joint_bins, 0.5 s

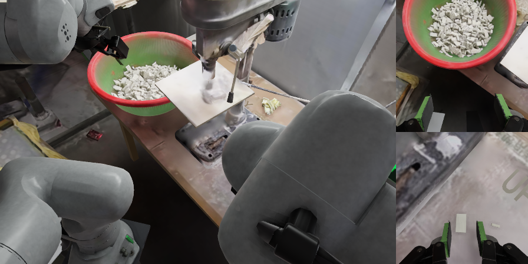R joints -63 -35 117 -168 -6 206 65, 336 -47 37, 57 7 -82, 11 -99 0, 39. L joints 6 -62 6 -161 2 126 9, 346 369 374, 46 2 -89, 2 -100 -1, 87. Camera -202 -4 848, 60 14 -78, 23 -97 0

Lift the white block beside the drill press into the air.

126 121 137 134 135 122 141 113 128 128 128 128 128 128 128 255
